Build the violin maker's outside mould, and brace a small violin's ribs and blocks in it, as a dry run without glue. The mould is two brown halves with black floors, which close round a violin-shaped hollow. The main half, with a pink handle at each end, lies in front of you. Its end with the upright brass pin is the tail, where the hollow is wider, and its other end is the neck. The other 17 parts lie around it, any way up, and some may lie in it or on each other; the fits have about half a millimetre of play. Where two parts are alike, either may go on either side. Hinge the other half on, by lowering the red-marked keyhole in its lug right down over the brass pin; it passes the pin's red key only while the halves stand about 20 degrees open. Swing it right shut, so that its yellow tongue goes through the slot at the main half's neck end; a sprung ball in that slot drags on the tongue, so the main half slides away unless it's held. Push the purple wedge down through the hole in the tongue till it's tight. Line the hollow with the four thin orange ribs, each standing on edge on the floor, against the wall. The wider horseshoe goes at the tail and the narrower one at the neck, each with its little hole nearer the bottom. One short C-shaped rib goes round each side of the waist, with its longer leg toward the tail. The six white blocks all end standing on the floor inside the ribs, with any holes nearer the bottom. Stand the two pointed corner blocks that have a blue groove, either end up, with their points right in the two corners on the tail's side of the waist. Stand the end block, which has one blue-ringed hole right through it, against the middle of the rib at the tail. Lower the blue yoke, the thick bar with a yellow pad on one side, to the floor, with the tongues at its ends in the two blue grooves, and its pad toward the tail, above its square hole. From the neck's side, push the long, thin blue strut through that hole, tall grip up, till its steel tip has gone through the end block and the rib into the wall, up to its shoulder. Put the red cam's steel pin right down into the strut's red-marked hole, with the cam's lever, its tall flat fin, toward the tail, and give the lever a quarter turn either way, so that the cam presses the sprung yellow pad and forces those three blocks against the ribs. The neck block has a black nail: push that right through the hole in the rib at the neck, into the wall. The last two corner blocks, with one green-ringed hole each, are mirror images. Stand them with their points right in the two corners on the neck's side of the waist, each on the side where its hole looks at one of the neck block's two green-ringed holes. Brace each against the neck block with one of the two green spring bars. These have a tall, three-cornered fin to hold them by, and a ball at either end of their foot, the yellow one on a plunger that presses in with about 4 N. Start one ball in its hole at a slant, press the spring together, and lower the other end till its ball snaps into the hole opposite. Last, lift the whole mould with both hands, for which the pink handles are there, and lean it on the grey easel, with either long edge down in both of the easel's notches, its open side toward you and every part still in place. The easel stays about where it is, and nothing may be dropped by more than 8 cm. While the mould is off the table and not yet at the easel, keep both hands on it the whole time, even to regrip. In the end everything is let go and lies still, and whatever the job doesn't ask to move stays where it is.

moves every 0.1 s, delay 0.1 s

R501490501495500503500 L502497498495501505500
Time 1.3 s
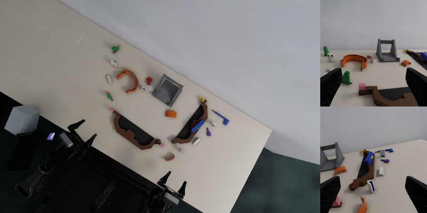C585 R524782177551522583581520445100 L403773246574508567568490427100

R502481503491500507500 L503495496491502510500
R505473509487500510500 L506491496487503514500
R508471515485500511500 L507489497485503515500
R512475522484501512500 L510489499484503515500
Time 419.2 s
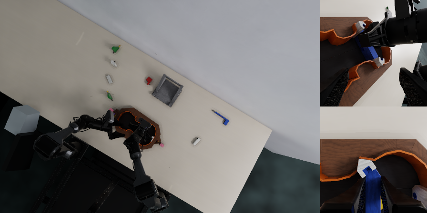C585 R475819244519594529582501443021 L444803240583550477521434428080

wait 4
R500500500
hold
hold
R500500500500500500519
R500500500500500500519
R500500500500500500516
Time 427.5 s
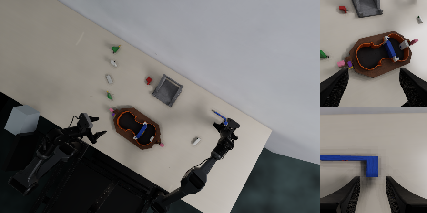C585 R602819247527588539583500444039 L422766249564574520553476419080

R502493503
R502493502
R502493503
R502493503
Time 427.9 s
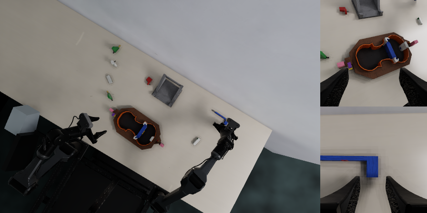C585 R602819247527588539583500444039 L422766249565573521553476419080

R502493502
R502493502
R502493503
R502493503
R502493503
R502494502
R502493502
R502494502
R503494502
R503494502
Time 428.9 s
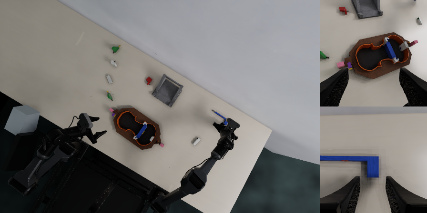C585 R602819247527588540583500444039 L422766249565573521553476419080

R503494502
R503494502
R503494502
R502495501
R501496501
R501497501
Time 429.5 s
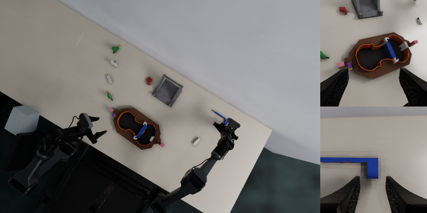C585 R603819248527587540583501444039 L422766249565573521553476419080

R502501504
R503505507
R503507509
R502507508
R501506507
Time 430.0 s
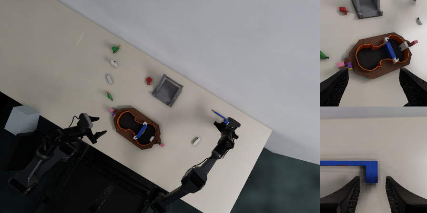C585 R604820249528587541583500444039 L422766249565573521553476419080

R500506507
R499504505
R499504505
R500504505
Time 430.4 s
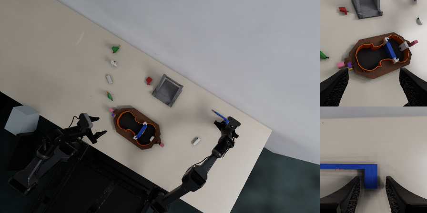C585 R605823250528587541583501444039 L422766249565573521553476419080

R500502504
R498500503
R497499502
R497498503
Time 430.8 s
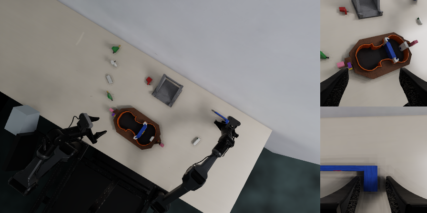C585 R606824251528587541582501443039 L422766249565573521553476419080

R498498503
R498498502
R497498502
R497499502
R497499502
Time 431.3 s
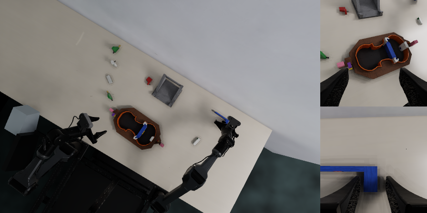C585 R606824251528587541582501443039 L422766249565573521553476419080

R497499502
R497499502
R497499502
R497499502
R497499502
R497499502
R498499502
R498499501
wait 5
R499499500501500500461
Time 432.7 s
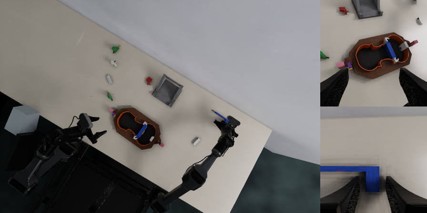C585 R605824252527587541582501443039 L422766249565573521553476419080

R500499500501500500461
R501498500501500500476
R502497501501500499482
R502497501501500499482
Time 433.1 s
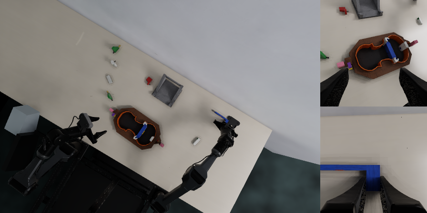C585 R605825251527587541582501443019 L422766249565573521553476419080

R502497501501500499482
R502497500
R502497501
R502497500
R501497501
R502497501
R502497501
R502497501
R502497501
R502497501
R502497501
R501497501
R501497501
R501498500
R501498500
R501498500
R500498500
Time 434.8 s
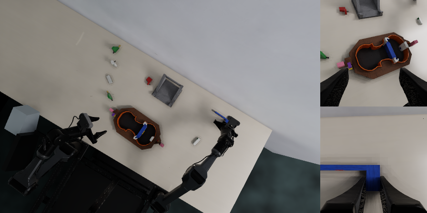C585 R605824251527587541582501443020 L422766249565573521553476419080

R500498500
R501498500
R501498500
R500498500
R500498500
R500497500
R501498500
R501498500
R500498500
R494492503501498500490 L505496497494498497500
R488487506501497501490 L510492493489497494500
R477480511502494501490 L515489490484496492500
R468476515502492502490 L519488488482497492500
R468480514502492503490 L517490490484498494500
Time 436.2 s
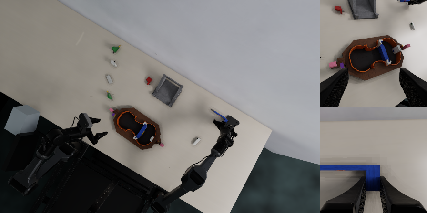C585 R601820253526586543584502446020 L425763247569570517554465423080

R466480513502492503490 L517492491485498495500
R464480510502492504490 L516492491485498495500
R461479510502491504490 L517492491484498495500
R470484508502493503490 L513494493488499496500
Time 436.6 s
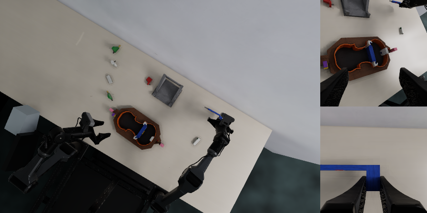C585 R591813258520585548588506453020 L430761244573567508554450432080

R469484507502493503490 L513494493488499496460
R466483506502492503490 L514494492487499496460
R461481507502491503490 L517492491485499496462
R469484506502493502490 L513493493489499497482
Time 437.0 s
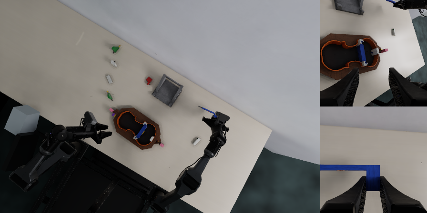C585 R582808260514585552591509460020 L434760242576565501553439441041

R467484506502492503490 L513493493489499497493
R465484504502492503490 L514493492488499497500
R459482504502491504490 L517492492485499496500
R469486503502493503490 L513494494488500497500
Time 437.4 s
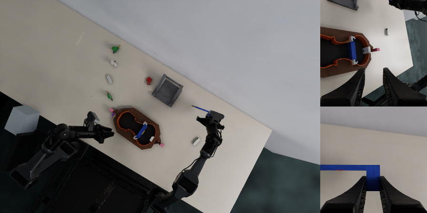C585 R572802263508583555594512467020 L438758240579562495552430451029

R466485502502492503490 L513493493488500497500
R464485500502492503490 L515493491487500498500
R458482500502491503490 L517492490485500497500
R468486500502493503490 L513494493488500498500
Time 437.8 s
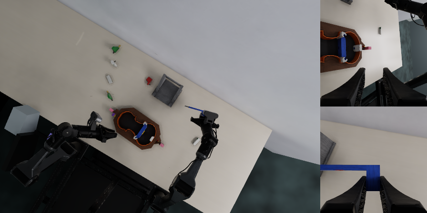C585 R561796264502582558596516475020 L442756238581558489550423461029

R466486499502492503490 L513495493489500498500
R463486497502492503490 L515495492489500498500
R458484496502491504490 L517495491487500498500
R467487498502493503490 L514496495490500499500
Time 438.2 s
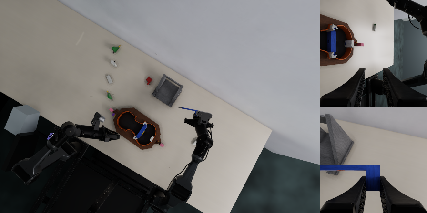C585 R551791264495580560597518483020 L446755235582555483549417472029

R466487497502492503490 L509496499495500499500
R463487494503491503490 L505497501
R457485492503490504490 L503498501
R467488494502493503490 L503498501
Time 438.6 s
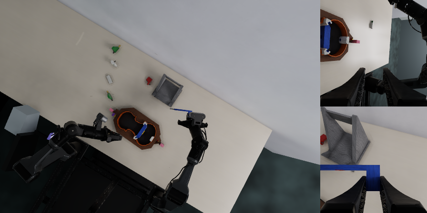C585 R540786263489578562597521491020 L448755234582553480549416477029

R466488494502493503490 L503498501
R463488491503492503490 L503498501
R458486489503490504490 L503498502
R467489493503492503490 L503498502
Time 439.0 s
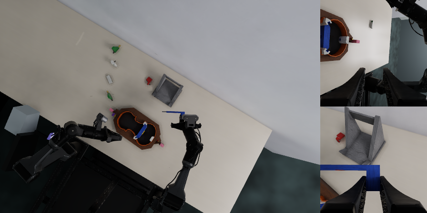C585 R529782261482575563597524499020 L449755234582553480549416477029

R467488492503493503490 L502498502
R464488488503492503490 L502498501
R459487486503491503490 L502498501
R468489490503493503490 L502498502
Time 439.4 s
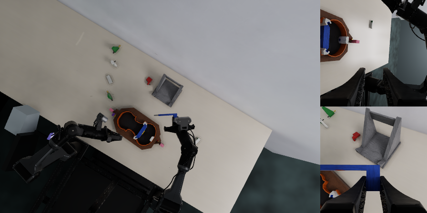C585 R519778258475572565596527508020 L449755234583553480548416477029

R468490489503493503490 L502499502
R465490486503492503490 L502499502
R461488483504491504490 L501499501
R469491488503493503490 L501499501
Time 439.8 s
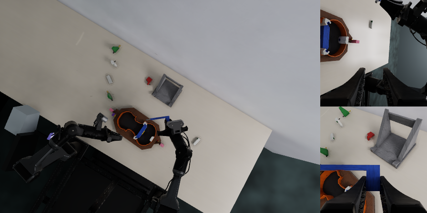C585 R508774254468569565594529516020 L449755234583553480548416477029

R469491486503493503490 L501499502
R467491483504493503490 L502499502
R462490480504492504490 L502499501
R470492486504493503490 L501499501
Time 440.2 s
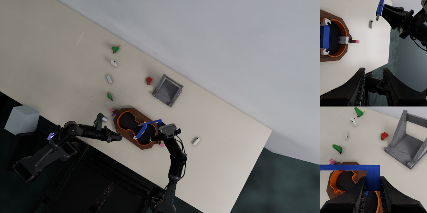C585 R498770249461565565592531524020 L449755234583553480548416477029

R471492485504493503490 L501499502
R468492482504493503490 L501499502
R463492477504492504490 L501499502
R471494483503493503490 L501499502
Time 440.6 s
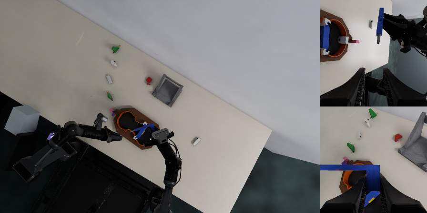C585 R488767244454561565589532533020 L449755234583553480548416477029

R474495484503494503490 L501499501
R476496485503494503490 L501499501
R476497484503495503490
R478497486503495503490
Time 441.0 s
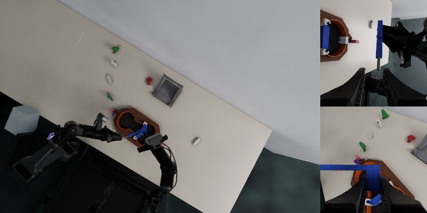C585 R479766239448558563586533539020 L449755234583553480548415477029

R482497488503496503490
R485499491502497502490
R487500494502497502490
R488501495
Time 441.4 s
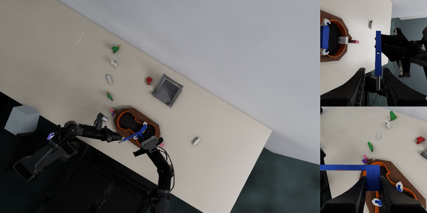C585 R474765235445555563583534544020 L449755234583553480548415477029

R489501496
R490501496501498501490
R490501496
R492502496
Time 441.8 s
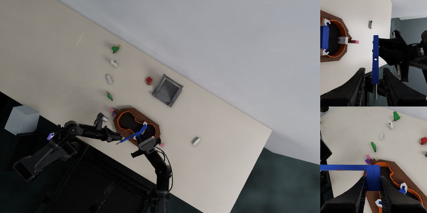C585 R471765234443554563582534546020 L449755234583553480548415477029

R494501497
R497501498
R497500499
R498500499
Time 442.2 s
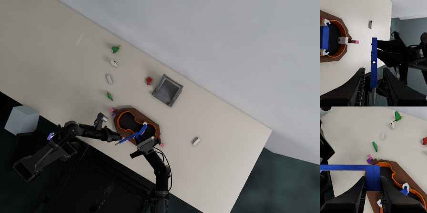C585 R469765234443553563582534546020 L449755234583553480548415477029

R498501499
R498501499
R498501499
R498501499
R498501499 L507503500
R498500499 L513507499502501499500
R498501499 L516509499
L517510499
L512508500
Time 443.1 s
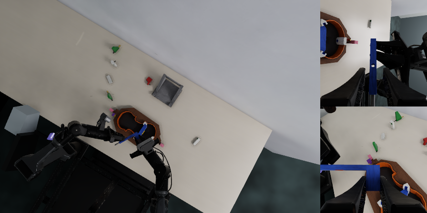C585 R469765234443553563582534546020 L453756233583552479547415475029

L510508500
L509508500
L508508500
L508508500
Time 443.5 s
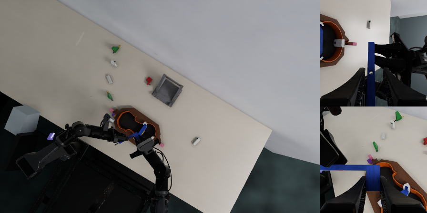C585 R469765233443553563582534546020 L456758233583552479547415475029

L507508500
L507508500
L506507500
L506507500
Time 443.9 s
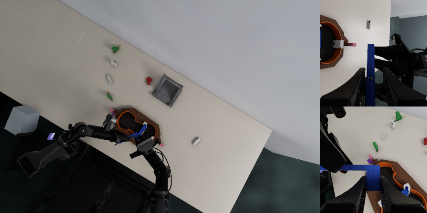C585 R469765233443553563582534546020 L459759233583552479547415475029

L504506500
L502505500
L500503501
L500503501
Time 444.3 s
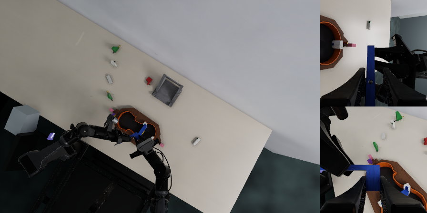C585 R469765233443553563582534546020 L460760232583552479547415475029

L500504501
L500504501
L500504501501500500472
L499503501501500500472
L500502500500500500486
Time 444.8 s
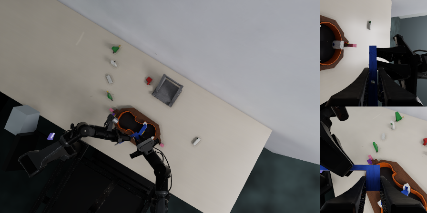C585 R469765234443553563582534546020 L460761233583552479547415475014

L500501499500500500489
L500501499500499500489
L500501499500499500489
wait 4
R500500500500499501515
R500500500500499501515
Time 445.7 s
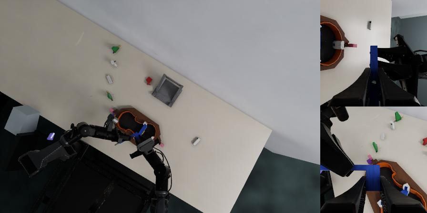C585 R469765234443553563582534546020 L460761233583552479547415475012

R500500500500499501513
hold
hold
hold
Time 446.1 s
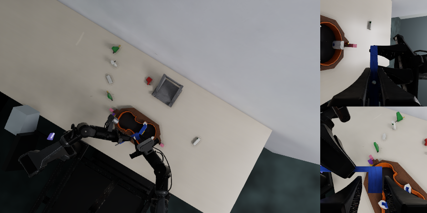C585 R468765233442552562581534547033 L460761232583552480547415475012

hold
R503498497
R506495495
R510492491
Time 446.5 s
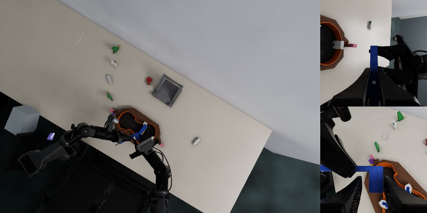C585 R468765233441552562581535548033 L460761232583552480547415475012

R513489488
R516486484
R517486482
R519486484498503501500 L494498507497498501490
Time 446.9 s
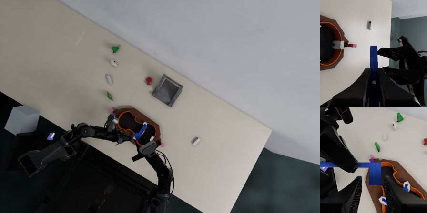C585 R472762230441551562580535548033 L460761232583552480547415475012

R519486487496505503500 L489496514494496502490
R518489493492509508500 L488500521488492504490
R516490499490511511500 L490503523485490505490
R513493505488513513500 L493506524483489506490
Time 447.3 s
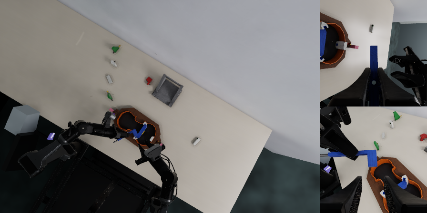C585 R477759226441552562581543541033 L457761237583552482550415486012

R511496508488514514500 L496510526482488506490
R509500511487514514495 L497513525481488506490
R509503512486514514495 L498514525481488506490
R507503514486514515500 L499513525481488505490
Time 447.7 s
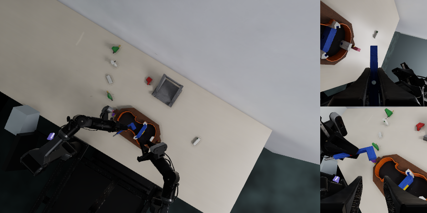C585 R479758228441552562577560523031 L455764246583554484556418511012

R506503515487513515500 L500513525481488505490
R505504516487514515500 L500513524480487504490
R505503517487514515500 L501514524480487504490
R505504517487515515500 L501515524480487503490
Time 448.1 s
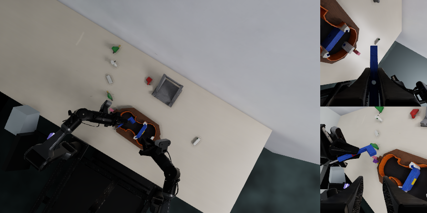C585 R479760231441552561569572505029 L454768253582556485557425533012

R504504518487515515500 L502516524480487503490
R503505518487515515500 L504518523480487503490
R502505518487514515500 L505519522480487503490
R502506518487514515500 L510523520481487503490
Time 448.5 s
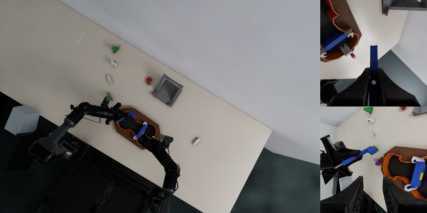C585 R480764236442553562554582480029 L453775261582556486552439560012

R501507518487514515500 L514527520481487503490
R501508518487515515500 L519527515486489502490
R501508518487515515500 L521526511490492502490
R501508518487515515500 L517516506495496501490
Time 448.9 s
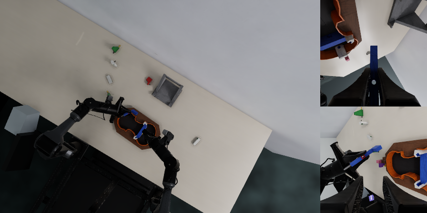C585 R480767240442553562535585460029 L457784266581556486545454577012

R500509518487515514500 L511508503
R500510518487515514500 L506502503
R499510518487515514500 L504501503
R499511518487515514500 L504501503
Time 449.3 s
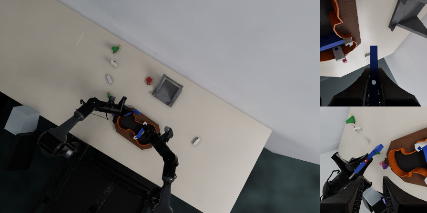C585 R479772245443554562515581443029 L459786266581557486544457579012

R499512518487515514500 L504501502
R498512518487515514500 L504501502
R498513518487515514500 L504501503
R497514518487515514500 L504501503
